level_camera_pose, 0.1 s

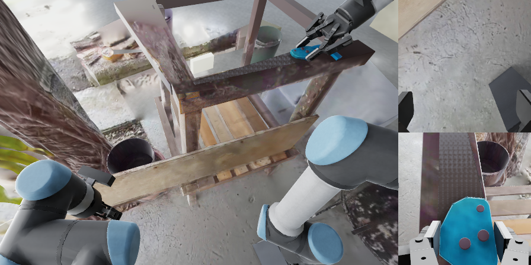R 322 331 527, -66 74 -15, -25 -2 97, 45. L -287 632 135, 0 100 1, 95 0 -32, 85. Camera 941, 1 82 57, 100 -1 0
R580583382434574485475498597045 L428658284500600501595500468085

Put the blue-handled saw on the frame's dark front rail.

R580583382434573484474498597005
